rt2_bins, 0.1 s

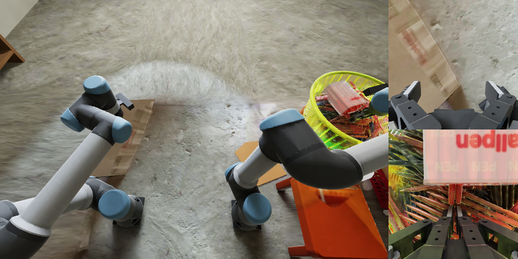R 368 -751 377, 18 6 -98, 31 -95 0, 4. L 323 309 318, -1 0 -100, -66 -75 1, 85. Camera -121 -40 1077, 51 1 -86, 3 -100 0

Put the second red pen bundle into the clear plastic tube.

0 131 129 128 128 128 128 242 128 128 128 128 128 128 0
